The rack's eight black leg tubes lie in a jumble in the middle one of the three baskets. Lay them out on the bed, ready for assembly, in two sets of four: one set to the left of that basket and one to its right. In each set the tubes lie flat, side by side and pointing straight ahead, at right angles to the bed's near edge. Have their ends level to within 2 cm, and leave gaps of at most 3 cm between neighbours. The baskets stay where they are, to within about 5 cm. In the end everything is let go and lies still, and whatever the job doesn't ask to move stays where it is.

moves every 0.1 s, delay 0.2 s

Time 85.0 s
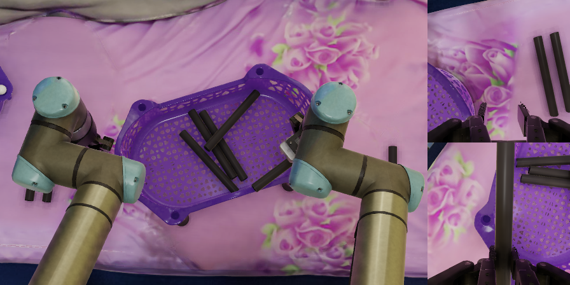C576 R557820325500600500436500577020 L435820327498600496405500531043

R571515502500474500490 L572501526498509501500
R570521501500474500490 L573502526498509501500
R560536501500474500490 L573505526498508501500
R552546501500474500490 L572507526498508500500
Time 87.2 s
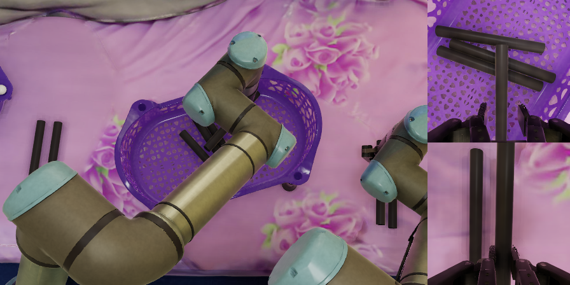C576 R602845324500600499400500507020 L513839352493599491422501563043

R500507500 L500509500
R500514500 L500518500
R500521500 L500528500
R500523500 L500531500
R500521500 L500528499
R500518500 L500523499
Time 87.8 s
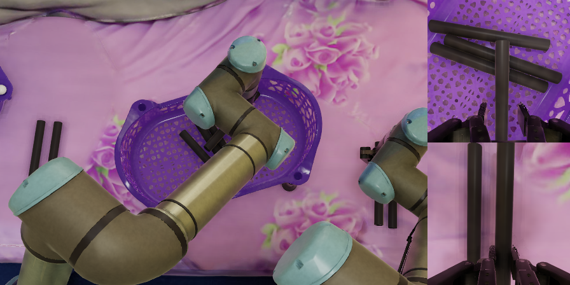C576 R602850324500600499400500507020 L513846352494599491422501563043

R500511500 L500514499
R500508500 L500510500
R500503500500500500514 L500503500500500500460
R500501500500500500508 L500501499500500501460
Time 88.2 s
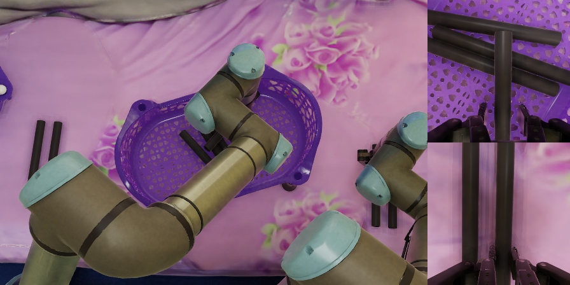C576 R602855324500600499400500507020 L513853352493599491422501563043

R500500500500500500508 L500500499500500500460
L500500500500500500474
L500499500500500500480
L500499500500500500480
